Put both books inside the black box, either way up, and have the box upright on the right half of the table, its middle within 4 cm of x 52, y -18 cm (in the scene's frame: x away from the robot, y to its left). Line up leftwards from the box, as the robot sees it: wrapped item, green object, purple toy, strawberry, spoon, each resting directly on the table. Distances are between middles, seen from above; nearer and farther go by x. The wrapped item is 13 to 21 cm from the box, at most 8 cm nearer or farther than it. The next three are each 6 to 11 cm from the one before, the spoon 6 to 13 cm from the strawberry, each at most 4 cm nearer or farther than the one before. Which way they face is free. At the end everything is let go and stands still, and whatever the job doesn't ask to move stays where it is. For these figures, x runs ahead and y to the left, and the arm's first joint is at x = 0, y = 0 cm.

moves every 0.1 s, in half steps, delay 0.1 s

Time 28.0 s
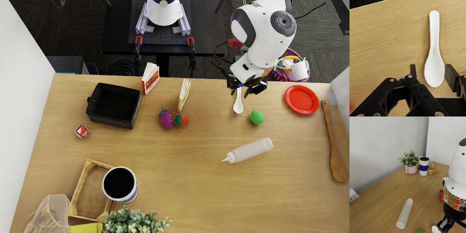C563 R562684364498600504597503477045e515550447

R303386509497498497500
R305412513495498496500
R324452513493496496505
R339480513493494496505
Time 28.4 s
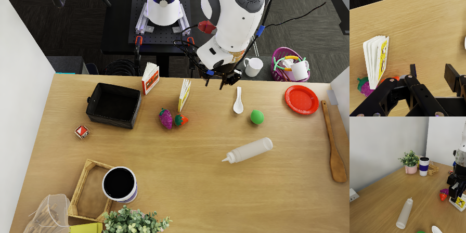C563 R534667361499600503597502475046e502542458

R376498513491494498500
R407504508490494497500
R445518506488494498500
R469528505490494499500
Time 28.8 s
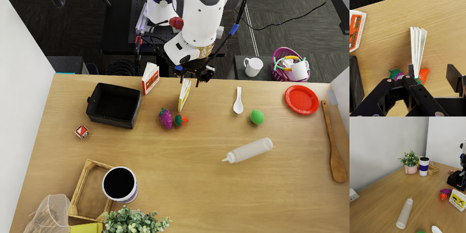C563 R515666361500600502597501474050e497540462

R485528508496494499500
R491526508500494500500
R490520502
R493514499
